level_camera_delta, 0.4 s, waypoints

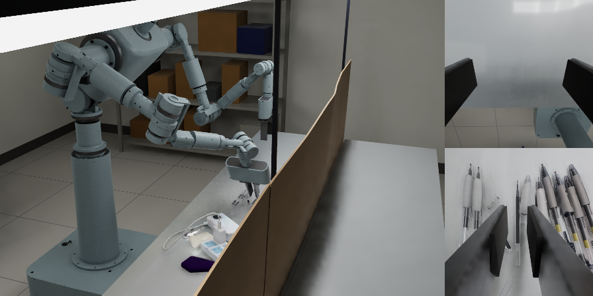R 123 824 1763, 20 87 45, 92 -1 -39, 18. L 200 717 2145, 1 100 -2, -35 -2 -94, 88. Camera 867, 0 34 94, 100 0 0

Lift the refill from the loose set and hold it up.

R500500500500500500491 L500500500500500500500
